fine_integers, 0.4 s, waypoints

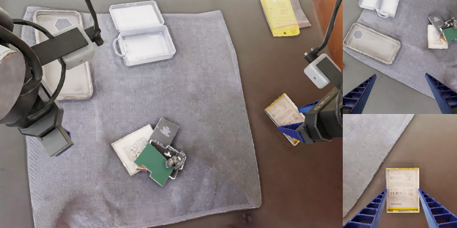R 367 -324 39, 32 19 -93, 53 -85 1, 63. L 397 123 82, 23 -45 -86, -89 -45 0, 103. Camera 141 201 711, 32 -37 -87, -17 -93 33
36657,-32367,3858,-28734,-8262,-5660,6267,39656,12309,8202,23790,-14624,6437,10340

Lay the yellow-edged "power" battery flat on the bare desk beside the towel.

36395,-32602,1231,-28721,-8173,-5604,7512,39610,12290,8174,23774,-14640,6443,10340
